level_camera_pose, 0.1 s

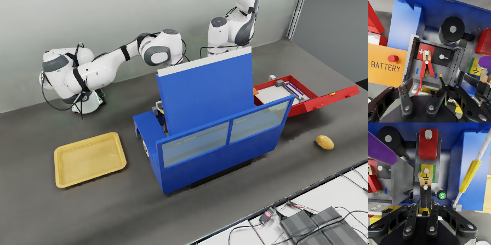R -41 833 977, 4 100 -7, -87 1 -48, 30. L 149 818 1047, 2 100 -3, -76 -1 -65, 76. Camera 1077, 0 71 70, 100 0 0
R490708494504600493413501452030 L537705512502600497424499435076

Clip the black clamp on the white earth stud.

R490715494506599490412500453000 L537705512502600497424500435076
